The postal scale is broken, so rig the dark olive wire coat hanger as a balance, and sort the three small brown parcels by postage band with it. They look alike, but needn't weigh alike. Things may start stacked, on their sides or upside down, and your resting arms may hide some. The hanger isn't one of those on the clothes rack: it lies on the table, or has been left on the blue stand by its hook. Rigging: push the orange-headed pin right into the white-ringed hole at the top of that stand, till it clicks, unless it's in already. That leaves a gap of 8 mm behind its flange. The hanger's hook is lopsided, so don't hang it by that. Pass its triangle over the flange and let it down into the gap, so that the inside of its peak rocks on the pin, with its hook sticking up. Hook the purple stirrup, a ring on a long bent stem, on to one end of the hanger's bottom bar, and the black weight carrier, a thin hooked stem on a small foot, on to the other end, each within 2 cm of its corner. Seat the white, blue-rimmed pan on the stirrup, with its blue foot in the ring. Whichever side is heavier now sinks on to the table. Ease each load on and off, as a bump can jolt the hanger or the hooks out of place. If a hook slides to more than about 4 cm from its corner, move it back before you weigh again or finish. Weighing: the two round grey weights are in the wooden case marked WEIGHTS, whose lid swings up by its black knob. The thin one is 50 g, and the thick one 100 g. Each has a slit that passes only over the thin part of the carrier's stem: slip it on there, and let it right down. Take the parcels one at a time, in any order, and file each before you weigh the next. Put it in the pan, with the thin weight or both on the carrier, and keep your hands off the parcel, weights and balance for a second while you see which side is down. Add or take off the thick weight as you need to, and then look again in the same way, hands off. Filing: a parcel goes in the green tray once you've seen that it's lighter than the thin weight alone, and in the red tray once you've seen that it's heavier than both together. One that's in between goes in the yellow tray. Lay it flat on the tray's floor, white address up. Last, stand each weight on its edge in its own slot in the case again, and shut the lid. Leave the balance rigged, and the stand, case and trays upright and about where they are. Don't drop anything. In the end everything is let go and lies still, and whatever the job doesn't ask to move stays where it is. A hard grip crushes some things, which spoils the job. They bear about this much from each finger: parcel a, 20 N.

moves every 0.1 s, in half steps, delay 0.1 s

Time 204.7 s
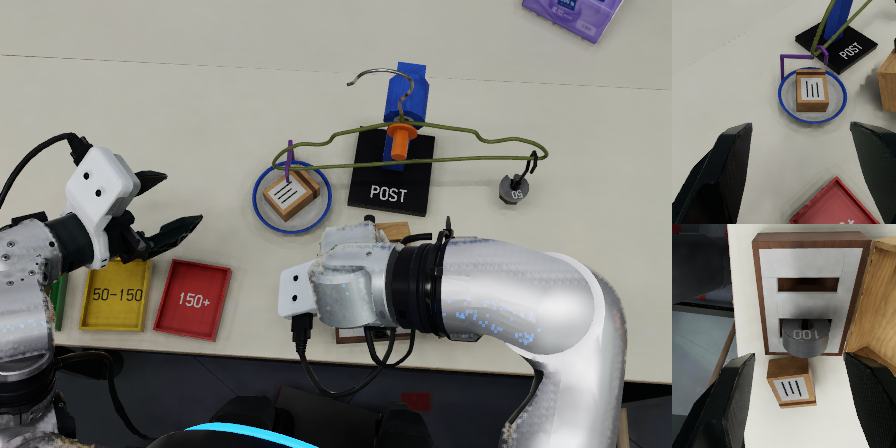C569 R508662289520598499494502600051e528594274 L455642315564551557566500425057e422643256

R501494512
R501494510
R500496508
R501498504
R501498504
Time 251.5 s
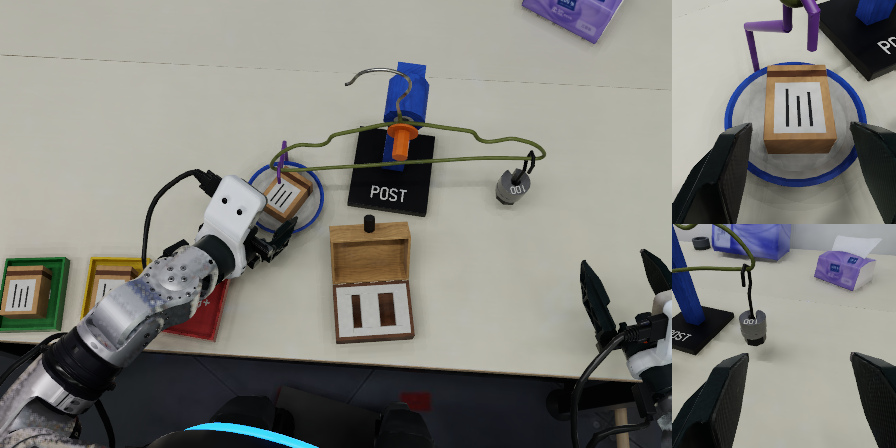C569 R564645299483521596598499518059e569606220 L476669324548551571582502443057e424643257

L511510516
L508508514
L510504514
L510504514
L510506514
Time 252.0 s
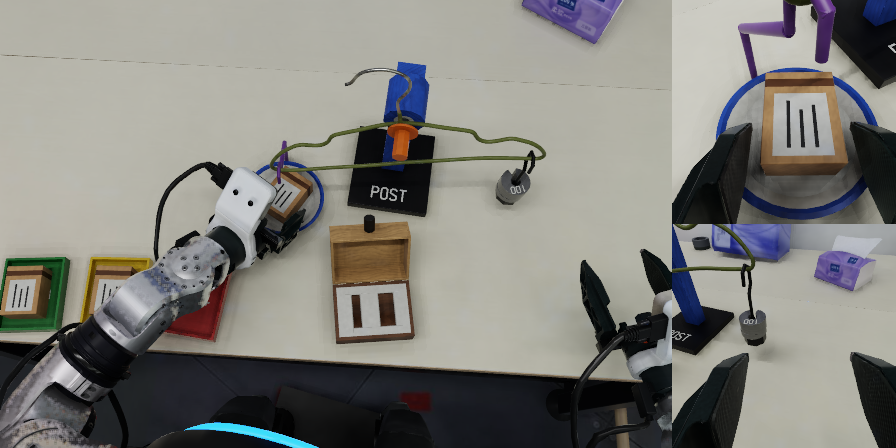C569 R564645299483521596598499518059e569606220 L478671327548551571582502443057e427644260

L508504514
L505500511
L504498505
L503496503500500500495
L503494503502500499495
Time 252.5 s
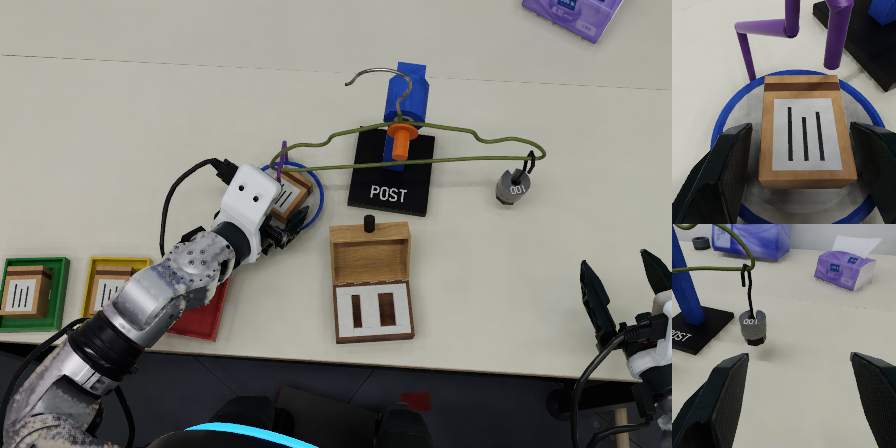C569 R564645299483521596598499518059e569606220 L479673329548552571582503443057e428644261

L503496503500500500492
L504496501502502499492
L502496501500502500492
L502498499500500500492
L501498502500500500492
